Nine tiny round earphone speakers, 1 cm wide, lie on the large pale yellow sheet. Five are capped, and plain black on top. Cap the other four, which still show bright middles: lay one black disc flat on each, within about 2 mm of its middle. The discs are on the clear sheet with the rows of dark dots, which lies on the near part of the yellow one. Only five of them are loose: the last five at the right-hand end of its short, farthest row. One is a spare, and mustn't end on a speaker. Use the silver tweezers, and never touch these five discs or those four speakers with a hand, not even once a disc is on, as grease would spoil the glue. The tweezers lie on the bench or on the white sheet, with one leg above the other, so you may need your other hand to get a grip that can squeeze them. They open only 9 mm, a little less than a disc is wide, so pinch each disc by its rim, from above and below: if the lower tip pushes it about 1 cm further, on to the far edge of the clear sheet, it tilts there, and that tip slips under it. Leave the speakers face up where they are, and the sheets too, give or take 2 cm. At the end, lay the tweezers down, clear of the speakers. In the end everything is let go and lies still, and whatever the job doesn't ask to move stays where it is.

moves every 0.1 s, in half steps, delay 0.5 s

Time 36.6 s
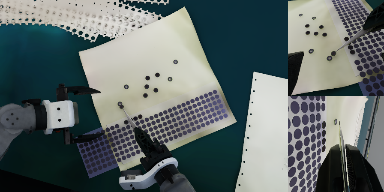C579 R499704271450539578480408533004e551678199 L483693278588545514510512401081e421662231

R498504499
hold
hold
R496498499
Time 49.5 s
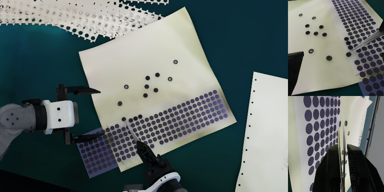C579 R501706264450539578480408533008e552675193 L483693278588545514510512401081e421662231

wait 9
R499500502
hold
hold
hold
hold
hold
hold
hold
hold
R499500502
hold
hold
hold
hold
hold
hold
R498500499500500500493
R498500499500500500493
hold
hold
hold
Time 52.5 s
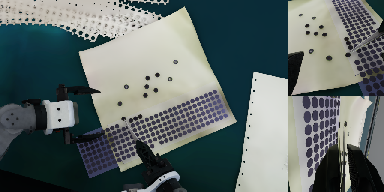C579 R500706264450539578480408533008e551675194 L483693278588545514510512401081e421662231

R500494500
R500488500
R500488500
R500488500
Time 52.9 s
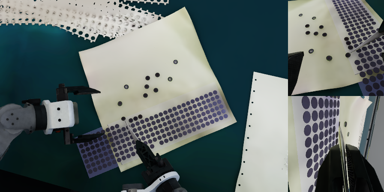C579 R500706264450538578480408533004e551676194 L483693278588545514510512401081e421662231

R502494501
R502496501
hold
hold
hold
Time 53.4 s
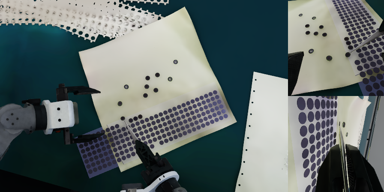C579 R500705264450539578480408533004e551676194 L483693278588545514510512401081e421662231

hold
hold
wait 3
R505492526
R509486548
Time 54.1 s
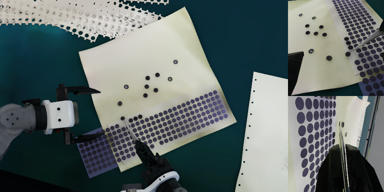C579 R500705264450538578480408533004e552676194 L483693278588545514510512401081e421662231

R510486551
R511496543
R510502538
R510504536
R508504529
R507504519
R506504516
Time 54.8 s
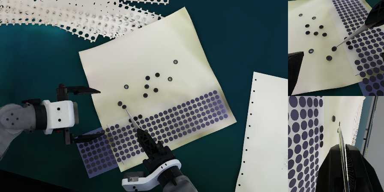C579 R501702271450537578480407532004e552677199 L483693278588545514510512401081e421662231

R505504518
R507502521
R505504520
R505502518
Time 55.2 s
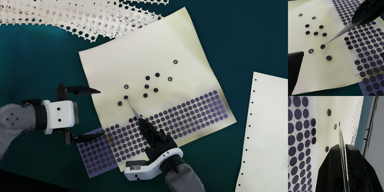C579 R502702276450538578480408532004e553678203 L483693278588545514510512401081e421662231

R505502518
R506500516
R505500512
R504500509
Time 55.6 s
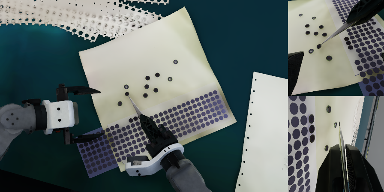C579 R502703278450538578480408533004e553679205 L483693278588545514510512401081e421662231

R504500507
R502500507
R502498507
R502498507
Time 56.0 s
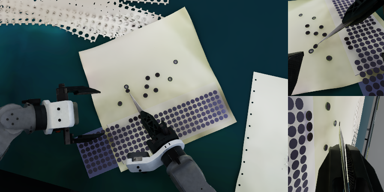C579 R503703280450539577480408533004e553679207 L483693278588545514510512401081e421662231

R501500504
hold
hold
hold
